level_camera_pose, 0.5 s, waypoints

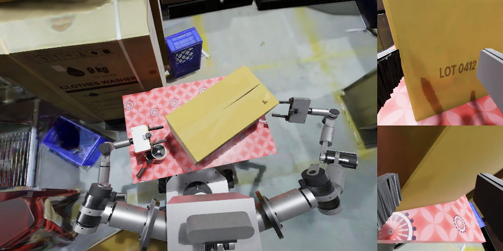R 517 973 393, -96 22 18, 0 -63 78, 72. L -147 963 235, 96 8 26, 26 1 -97, 72. Camera 1116, 0 96 28, 100 0 0
R629743348404522518500437578072 L463741309596508526526501403072

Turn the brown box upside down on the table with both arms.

R621744366408535520491434575072 L472743298594508533532502405072
